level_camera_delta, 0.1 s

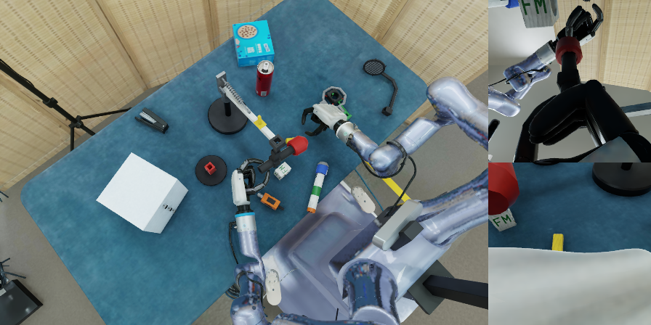R 212 865 394, -76 62 -18, -22 1 98, 29, tips -23 94 113, -42 116 138, -31 76 72, -48 78 65, -63 79 55. L 65 794 231, 78 -33 53, -58 -8 81, 27, tips 10 95 113, 31 117 139, 29 79 84, 44 75 72, 59 76 62. Camera 920, 0 96 30, 100 0 0

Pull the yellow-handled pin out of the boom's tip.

R543481540501500500507t500500499 L499520518496499515473t500500500i500499500m500500500
